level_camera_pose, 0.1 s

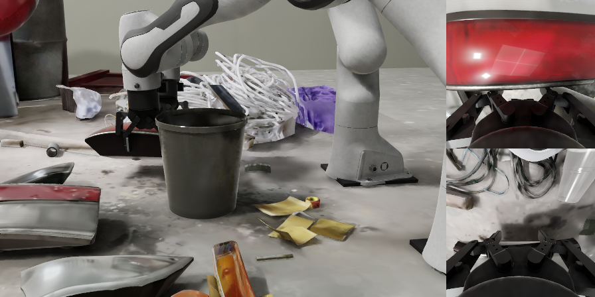R -169 361 1450, -1 97 -24, 100 -1 -6, 85. L -187 346 1245, 3 100 5, 99 -3 -11, 85. Camera 447, 0 27 96, 100 0 0
R458590612499597476600499494085 L453586561503600505599497489085

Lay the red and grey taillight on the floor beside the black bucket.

R457594608499597474600499495085 L454590566502600509599499490085
